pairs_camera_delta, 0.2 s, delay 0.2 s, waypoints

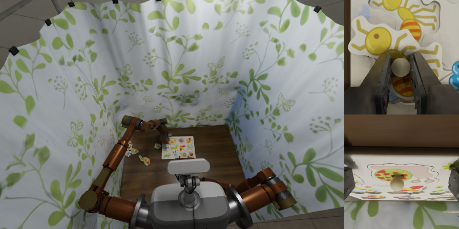R 102 368 1329, -1 -12 99, -100 3 0, 66. L -34 226 1410, 32 54 78, 9 80 -60, 11. Camera 1298, -2 -62 -78

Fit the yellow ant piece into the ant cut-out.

R: position x=+0 y=+0 z=+0 rotation rx=-0.8 ry=+0.1 rz=+0.2 grip=-1 | L: position x=+41 y=+6 z=+1 rotation rx=+0.6 ry=+2.9 rz=+3.6 grip=-11
